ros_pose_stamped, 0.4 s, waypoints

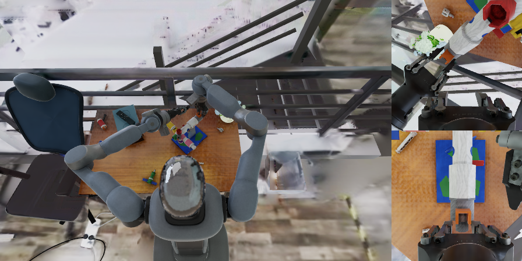R 605 -86 169, 2 -3 -100, 73 68 -1, 34. L 608 10 252, 66 -56 -51, 23 79 -57, 52. Camera -157 -35 1370, 48 -1 -88, -2 -100 0
right_pose: {position: {x: 0.6049, y: -0.0860, z: 0.1689}, orientation: {x: 0.400, y: 0.916, z: -0.011, w: 0.014}}
right_gripper: {position: 0.0340}
left_pose: {position: {x: 0.6085, y: 0.0100, z: 0.2523}, orientation: {x: -0.010, y: 0.869, z: -0.325, w: 0.374}}
left_gripper: {position: 0.0525}

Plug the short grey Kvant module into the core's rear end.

right_pose: {position: {x: 0.6060, y: -0.0874, z: 0.1793}, orientation: {x: 0.400, y: 0.916, z: -0.013, w: 0.017}}
right_gripper: {position: 0.0349}
left_pose: {position: {x: 0.6049, y: 0.0227, z: 0.2493}, orientation: {x: 0.009, y: 0.878, z: -0.308, w: 0.367}}
left_gripper: {position: 0.0211}
